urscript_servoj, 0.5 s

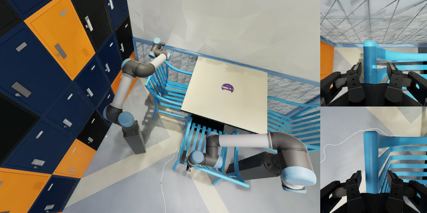R joints -157 -55 88 -122 -90 10, -180 52 60, 0 -1 -100, 99 -11 0, 48. L joints -127 -30 49 -130 -88 -5, 933 564 56, 36 -3 -93, -10 -99 0, 48. Camera -404 227 1270, 48 12 -87, 25 -97 0
servoj([-2.7418, -0.9664, 1.5315, -2.1270, -1.5683, 0.1766]) # right
rq_move(111) # right
servoj([-2.2160, -0.5195, 0.8499, -2.2755, -1.5317, -0.0916]) # left
rq_move(111) # left

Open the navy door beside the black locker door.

servoj([-2.7386, -1.0373, 1.4787, -2.0128, -1.5729, 0.1759]) # right
rq_move(0) # right
servoj([-2.2173, -0.6350, 0.9265, -2.2382, -1.5319, 0.2722]) # left
